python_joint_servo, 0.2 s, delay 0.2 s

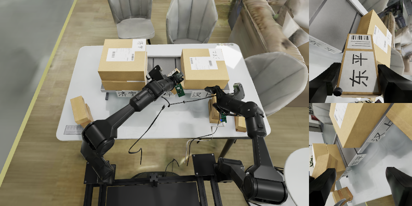R joints -9 58 -50 42 49 22, 287 -224 263, 68 39 -62, -42 -48 -77, 83. L joints -48 96 -94 16 43 -81, 354 -44 298, 64 -43 -64, 19 -72 67, 60. Camera -136 49 954, 50 0 -87, -1 -100 -1
right.servo_j([-0.162, 1.013, -0.870, 0.741, 0.848, 0.384])
right.gripper.move(0.083)
left.servo_j([-0.841, 1.670, -1.647, 0.273, 0.755, -1.412])
left.gripper.move(0.060)

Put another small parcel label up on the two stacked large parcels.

right.servo_j([-0.146, 1.154, -0.952, 0.533, 0.821, 0.202])
right.gripper.move(0.084)
left.servo_j([-0.862, 1.765, -1.584, 0.719, 0.672, -1.535])
left.gripper.move(0.049)
